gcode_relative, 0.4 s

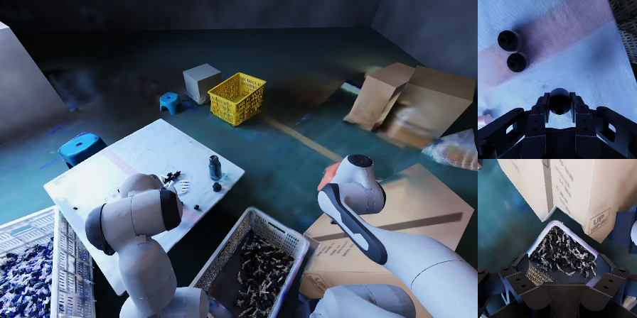R 326 -299 311, 0 -3 -100, -100 -5 0, 85. L 459 465 60, 0 -1 -100, -91 -42 0, 25. Camera -89 80 1114, 67 -1 -74, -2 -100 -1

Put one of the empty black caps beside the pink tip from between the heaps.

T1 G91 G1 X0.0 Y0.0 Z0.0 A0.0 B0.0 C0.0 S85.0
T2 G91 G1 X-55.8 Y12.7 Z-0.8 A0.1 B0.0 C1.7 S0.2
